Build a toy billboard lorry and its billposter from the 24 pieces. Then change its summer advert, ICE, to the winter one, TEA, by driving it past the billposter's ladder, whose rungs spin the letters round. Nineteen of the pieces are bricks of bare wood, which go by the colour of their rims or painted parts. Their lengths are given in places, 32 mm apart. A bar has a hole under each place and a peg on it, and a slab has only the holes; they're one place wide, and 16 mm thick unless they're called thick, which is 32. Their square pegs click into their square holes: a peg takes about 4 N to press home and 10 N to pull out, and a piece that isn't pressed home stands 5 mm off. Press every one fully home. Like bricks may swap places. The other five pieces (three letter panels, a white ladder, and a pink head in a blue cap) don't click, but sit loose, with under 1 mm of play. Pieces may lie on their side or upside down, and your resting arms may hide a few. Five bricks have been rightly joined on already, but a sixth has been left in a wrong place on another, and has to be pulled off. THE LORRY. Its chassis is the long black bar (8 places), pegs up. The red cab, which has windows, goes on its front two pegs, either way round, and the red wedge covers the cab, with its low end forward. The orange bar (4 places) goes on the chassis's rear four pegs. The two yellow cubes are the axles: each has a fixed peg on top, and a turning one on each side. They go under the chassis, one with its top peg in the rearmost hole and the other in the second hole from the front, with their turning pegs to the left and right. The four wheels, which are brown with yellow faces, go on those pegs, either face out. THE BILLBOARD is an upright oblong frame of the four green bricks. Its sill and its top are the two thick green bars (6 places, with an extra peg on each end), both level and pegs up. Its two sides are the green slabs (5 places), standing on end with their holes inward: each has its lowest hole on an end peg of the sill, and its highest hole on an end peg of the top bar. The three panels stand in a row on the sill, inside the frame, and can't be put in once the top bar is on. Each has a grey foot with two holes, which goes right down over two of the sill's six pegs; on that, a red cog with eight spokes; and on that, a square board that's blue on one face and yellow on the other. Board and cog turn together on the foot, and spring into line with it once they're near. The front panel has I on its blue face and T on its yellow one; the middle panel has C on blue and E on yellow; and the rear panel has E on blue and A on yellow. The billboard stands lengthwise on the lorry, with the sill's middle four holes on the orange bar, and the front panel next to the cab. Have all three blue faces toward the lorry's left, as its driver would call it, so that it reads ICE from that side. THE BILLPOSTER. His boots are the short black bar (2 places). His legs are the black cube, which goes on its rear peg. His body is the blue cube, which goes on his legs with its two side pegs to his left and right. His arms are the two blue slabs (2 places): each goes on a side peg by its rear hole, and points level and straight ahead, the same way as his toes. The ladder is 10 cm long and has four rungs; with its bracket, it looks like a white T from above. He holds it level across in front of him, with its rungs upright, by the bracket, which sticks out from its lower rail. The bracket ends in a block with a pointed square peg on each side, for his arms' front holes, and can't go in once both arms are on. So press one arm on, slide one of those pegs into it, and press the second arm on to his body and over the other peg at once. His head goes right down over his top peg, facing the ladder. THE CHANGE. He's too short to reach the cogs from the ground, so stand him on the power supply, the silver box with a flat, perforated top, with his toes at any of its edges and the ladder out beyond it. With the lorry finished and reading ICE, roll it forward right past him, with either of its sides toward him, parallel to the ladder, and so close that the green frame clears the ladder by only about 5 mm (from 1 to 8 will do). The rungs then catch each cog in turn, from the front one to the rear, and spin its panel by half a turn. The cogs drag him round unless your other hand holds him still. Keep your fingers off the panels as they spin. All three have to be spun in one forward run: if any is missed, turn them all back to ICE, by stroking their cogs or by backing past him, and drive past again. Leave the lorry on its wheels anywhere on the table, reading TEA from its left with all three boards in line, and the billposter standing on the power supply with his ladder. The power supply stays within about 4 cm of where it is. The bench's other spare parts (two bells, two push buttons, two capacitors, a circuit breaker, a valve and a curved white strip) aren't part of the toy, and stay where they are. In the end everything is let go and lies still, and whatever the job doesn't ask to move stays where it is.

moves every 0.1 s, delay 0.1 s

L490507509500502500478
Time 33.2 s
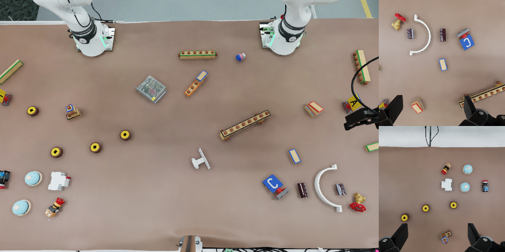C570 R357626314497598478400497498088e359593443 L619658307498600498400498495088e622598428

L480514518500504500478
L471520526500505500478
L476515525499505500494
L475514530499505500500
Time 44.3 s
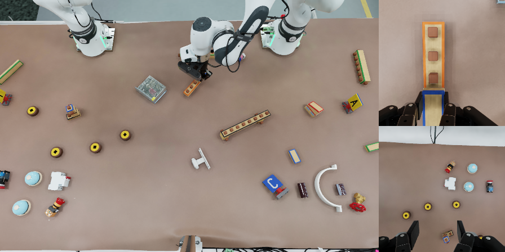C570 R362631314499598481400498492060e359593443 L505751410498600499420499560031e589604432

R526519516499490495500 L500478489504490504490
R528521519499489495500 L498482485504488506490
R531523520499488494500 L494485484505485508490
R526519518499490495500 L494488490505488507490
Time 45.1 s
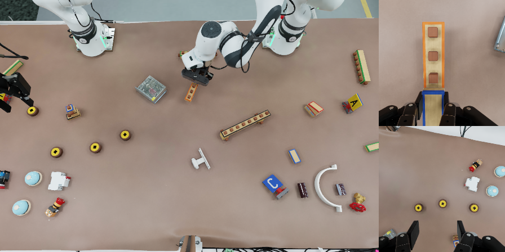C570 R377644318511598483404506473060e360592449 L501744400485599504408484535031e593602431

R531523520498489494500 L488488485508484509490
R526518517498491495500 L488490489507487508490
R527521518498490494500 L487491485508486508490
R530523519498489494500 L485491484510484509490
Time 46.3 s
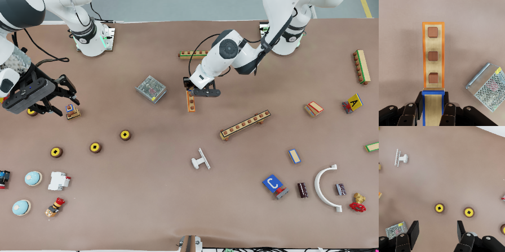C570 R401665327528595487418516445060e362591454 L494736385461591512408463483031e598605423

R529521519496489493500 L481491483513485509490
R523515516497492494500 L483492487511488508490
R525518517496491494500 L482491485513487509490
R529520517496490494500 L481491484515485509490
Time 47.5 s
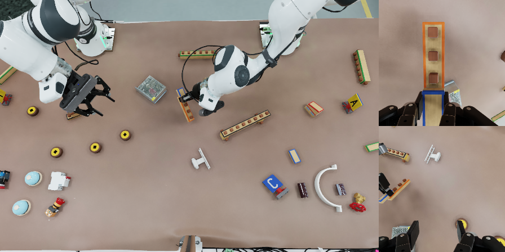C570 R423684337544589490440521423060e364591455 L485731369440578519431462438031e602613411

R530524511495491494500 L480487484519487509490
R525519508495493494500 L482488488516490508490
R527523509495492494500 L481486486517489509490
R529525510495491494500 L480485484520487509490
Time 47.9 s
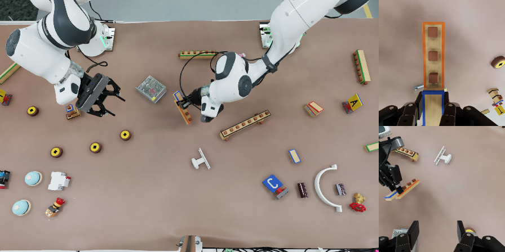C570 R430691340549587491447521418060e365591453 L482729364435573522440468426031e603616407

R523519508495493495500 L483486488517490508490
R526523509495492495500 L482485485518490509490
R529525510494491494500 L480484482520488510490
R524519508495493495500 L483486486517490509490
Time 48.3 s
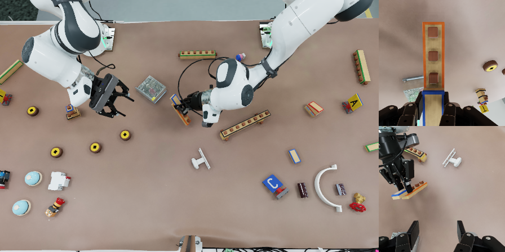C570 R438697342555583492456521413060e367592450 L479727359429566524451478416031e604620403

R526523509495493495500 L482485484518490509490
R529525510494492494500 L480484482521489509490
R523519508495493495500 L482484486518492508490
R523522507495494496500 L482484484518492509490
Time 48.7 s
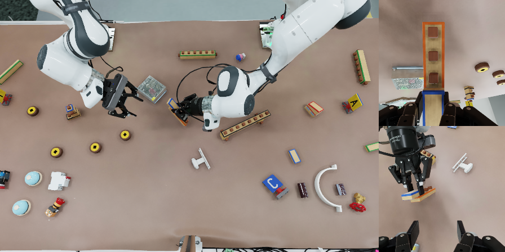C570 R445703345559580493464519409060e369593447 L476725355424560526459487410031e604624400

R522521505496495496500 L484485484517492509490
R523519504495495496500 L485486484517492508490
R517514503496497497500 L488488488514494507490
R516512501497498498500 L488488490513495507490
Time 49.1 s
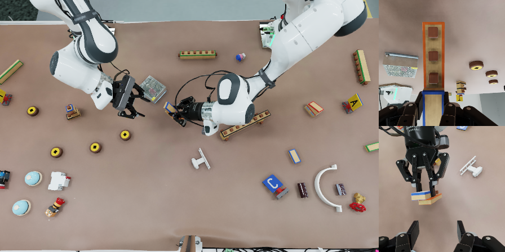C570 R451710347562578494470517406060e371595443 L473723350420553528467500406031e604628397

R515509499497499498500 L489488491512495506490
R515508498497499498500 L490488491511496506490
R514507497498499498500 L491489492510496506490
R514507497498499498500 L491489493509497506490
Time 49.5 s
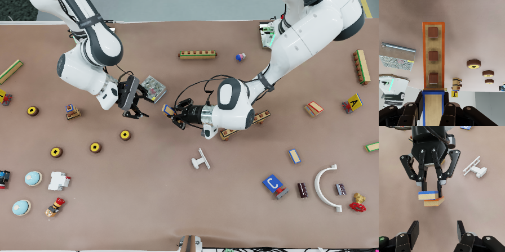C570 R454713349563578495472516405060e373596441 L471722348418549529471506405031e604631395

R513506496498499497500 L491490493509497506490
R513506495498500497500 L492490494508497505490
R513506496498500498500 L492490493508497505490
R511504495 L493490495507498505490
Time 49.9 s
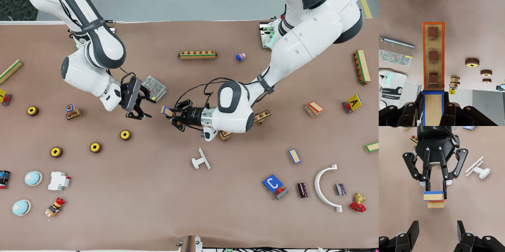C570 R456716349564577495473516405060e374596439 L470721347416547529473511404031e604632394

R510502496 L493491496506498505490
R508499496 L494492498505499505490
R507498496 L494492499504499504490
R506498496 L494492499504499504490
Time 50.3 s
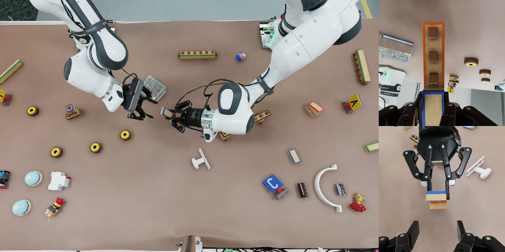C570 R457717349563577495474516405060e374597438 L470721346416545529474512404031e604633394

R506498496 L495492499504499504490
R505499497 L495493499503499503490
R504500498 L497496499502500502490
R502500498 L498498500
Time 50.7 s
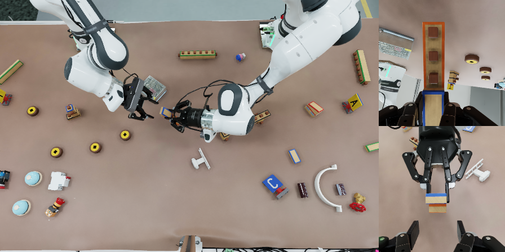C570 R458716348564576494473515405060e375597438 L469720346415543530474515405031e604634394

L498499500
hold
hold
hold
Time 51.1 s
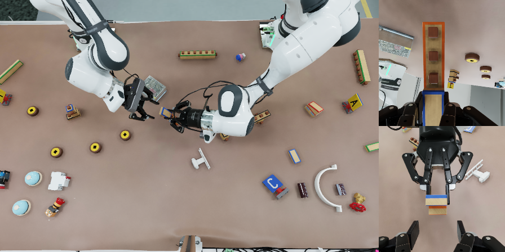C570 R459716348564576494473515405060e375597437 L468719346414541530474515405031e604634393

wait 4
R506507500
R513514500
R513514500
R516517500
R516517499
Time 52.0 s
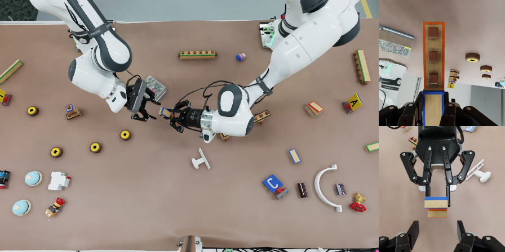C570 R461719348564576494473515405060e376599435 L468719346414541530474515405031e604634393

R516516498
R512511498
R511510498
R509508498
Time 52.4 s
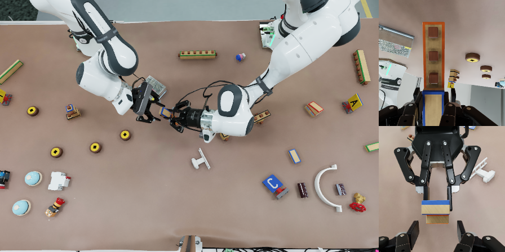C570 R464723348564576494473515405060e378600432 L468719346414541530474515405031e604634393

R509507498
R509507498
R509508499
R509508499
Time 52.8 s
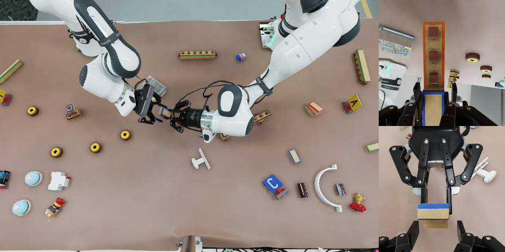C570 R466725347564576494473515405060e380602430 L468719346414541530474515405031e604634393

R508507499
R506504499
R504502499
R503501500
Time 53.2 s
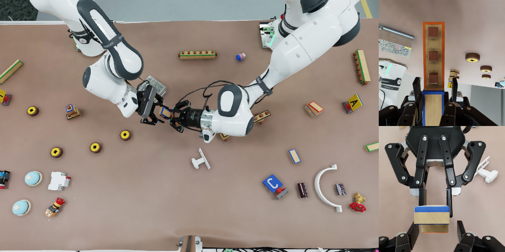C570 R468727347564576494473515405060e381603428 L468719346414541530474515405031e604634393

R503500500
R502500500
R502500500
hold
R501500500501500500460
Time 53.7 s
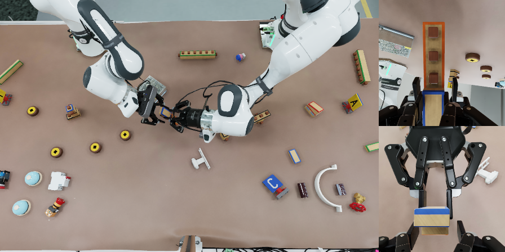C570 R468727347564576494473515405060e381603428 L468719346414541530474515405031e604634393

R501500500501500500460
R500500500501500500460
R500500501501500500460
R499500501501500500469
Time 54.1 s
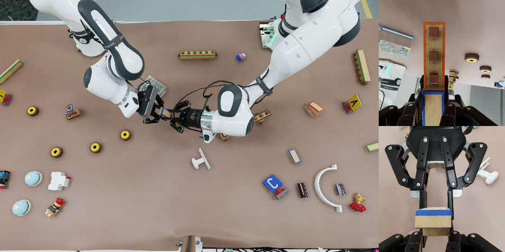C570 R468727347564576494473515405032e381603428 L469719345414542530474515405031e604634393

R499500501501500500469
R499500501501500500469
hold
R495504502501500501490 L504499498
R491508503 L507497494499499500490
R486512504501500503490 L509496491
R482516505501500504490 L512495488
R477520506501500504490 L515494485500498502490
R474523507501500505490 L517494483500498504490
R473524508501500505490 L518494482500498505490
R473523508501500505490 L518493483498495503490
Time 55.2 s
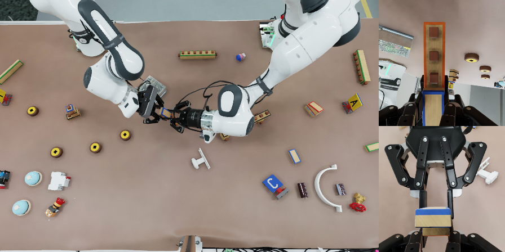C570 R467728347564577494472515405032e381603428 L469719345414541530475515405031e605634393

R476520508501499505490 L515492486496493501490
R485510506500499503490 L508494496496497497490
R490503503 L502497504496501493490
R491500502498498502490 L501499506499505494490
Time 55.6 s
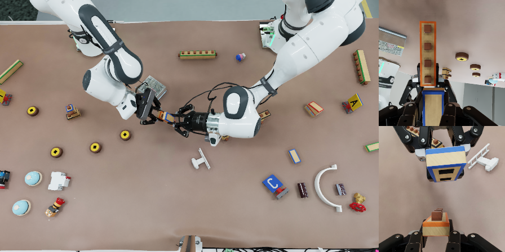C570 R464733348562578495471517406032e381604427 L472717340412541525479514403031e607634393

R492500502498498502490 L502502504501508496490
R492499503 L504503501502506501490
R493499503 L504505498503504506490
R495498503 L504506498501499506490
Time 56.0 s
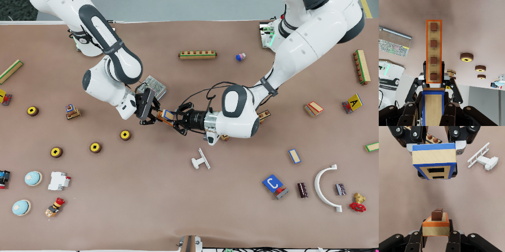C570 R462734348561579495472515405032e381604427 L473716341415543529475515404031e606632394

R497496502 L502505499499495507490
R498496502 L500502500496495503490
R500496502 L500501502495496498490
R500498502 L500500503497501495490
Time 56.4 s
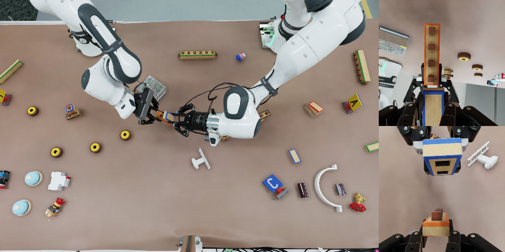C570 R461733348561579495473514405032e380603427 L473718340413542525479514403031e606633394

L501499503498505494490
L503501502501507497490
R502501500 L503502500503507502490
L504503498501503503490
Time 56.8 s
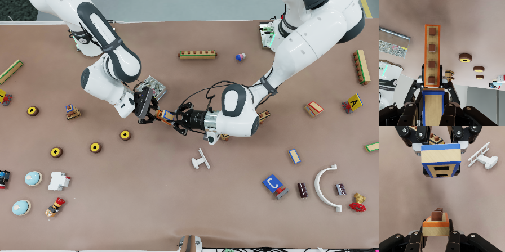C570 R461733349561579495473514405032e380603428 L472716341415544529475515404031e605632394

L503505498499499502490
L501505499
L500504500
L500503501
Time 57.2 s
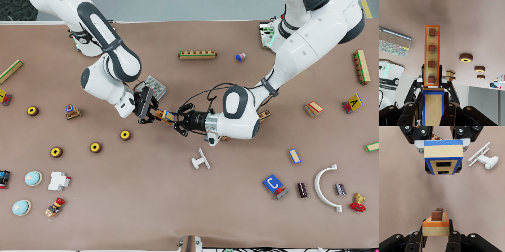C570 R461733349561579495473514405032e380603428 L473717341415544529475515404031e606632394

L500503501
L501502501
hold
hold
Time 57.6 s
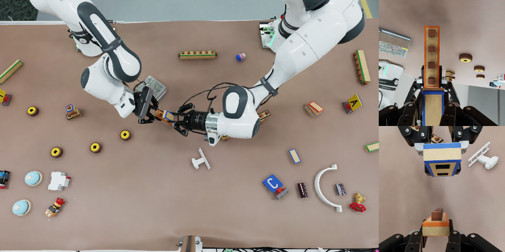C570 R461733349561579495473514405032e380603428 L473718341414543528476514404031e606632394

hold
hold
hold
hold
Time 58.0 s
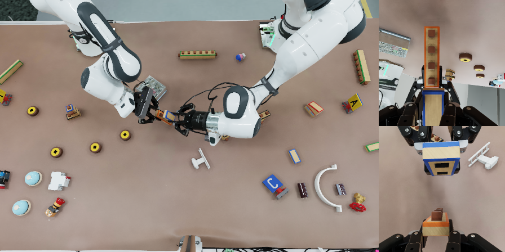C570 R461733349561579495473515405032e380603428 L473717341414542528476513404031e606632394

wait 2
R501489489500496496490
R501477480499491492490
R500470474499488490490
R498472464497484487490
R497477459496481485490
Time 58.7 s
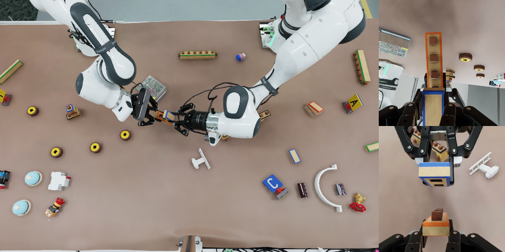C570 R462725344567574501482517403032e377604425 L473717341414542528476514404031e606632394

R499488456495479483490
R501497453494479481490
R502510451493480480490
R504519451492480479490
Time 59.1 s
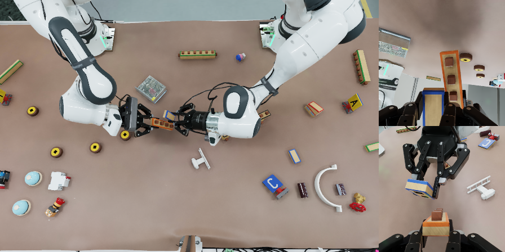C570 R460721332578561512504514401032e373611415 L473717341414542528476514404031e606632394

R505532457493483482490
R507541464493486484490
R508546470494489486490
R509536479495491489490
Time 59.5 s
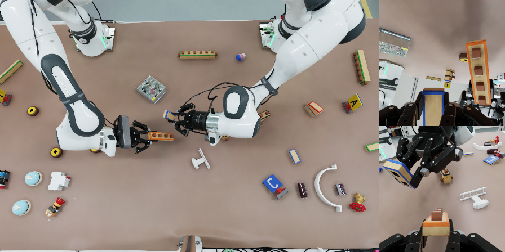C570 R459731322585549520519507402032e371625401 L473717341414542528476514404031e606632394

R509533483495493491490
R508531484495494492490
R506527489495495494490
R504524493496496495490
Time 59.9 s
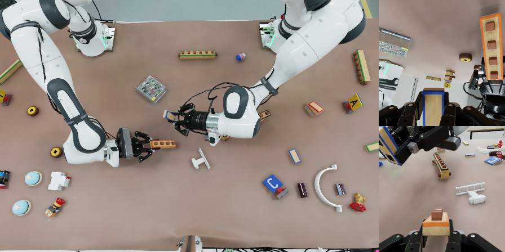C570 R459741318587544523523504403032e370637394 L473717341414542528476514404031e606632394

R501519496497497496490
R499514497497497497490
R498513498497497498490
R497515498497497499490
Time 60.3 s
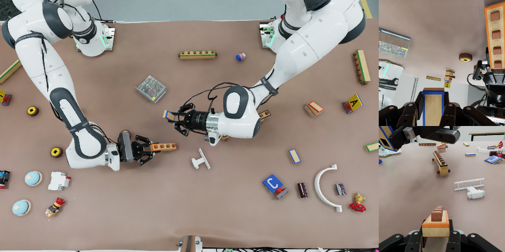C570 R458746316588542524525503403032e369644391 L473717341414542528476514404031e606632394

R496518498497498499490
R496520498497498500490
R497518499497498500490
R498518499497498500490
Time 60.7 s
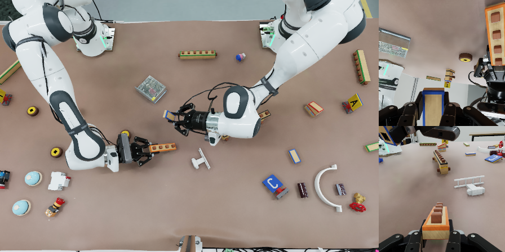C570 R457749315588541524525503403032e369646390 L473717341414542528476514404031e606632394

R499518499497498500490
R499518500497498500490
R499518500497498500490
R499518500497498500490
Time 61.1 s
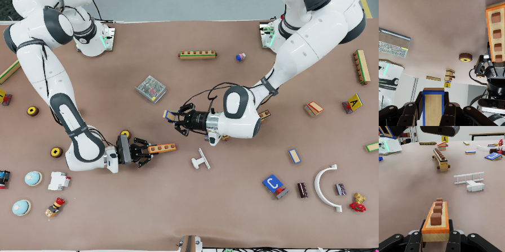C570 R456751315588541524525503403032e368648389 L473717341414542528476514404031e606632394

R499518500497498501490
R500517500497498501490
R501515500496498501490
R501513501496498501490
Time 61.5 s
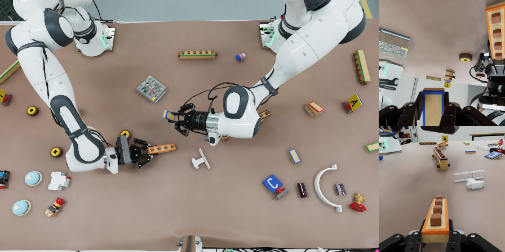C570 R455753315588540524525503403032e368650389 L473717341414542528476514404031e606632394

R502512501496498501490
R502511501497498501490
R502511501497498501490
R502510501497499501490
